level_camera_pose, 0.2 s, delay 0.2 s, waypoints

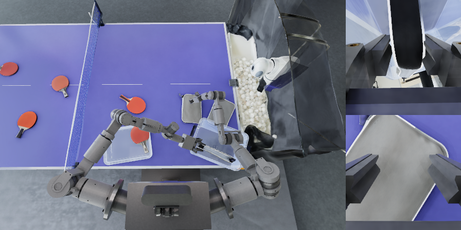R 186 1368 638, -19 92 35, 87 0 48, 59. L 212 1275 209, 74 66 -12, 39 -28 87, 32. Camera 1448, 0 94 34, 100 0 0
R546842409481592535587500548059 L553819302574566488539472587032

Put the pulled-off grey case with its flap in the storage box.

R546846409481592535588500548060 L553819302574566488539472587043
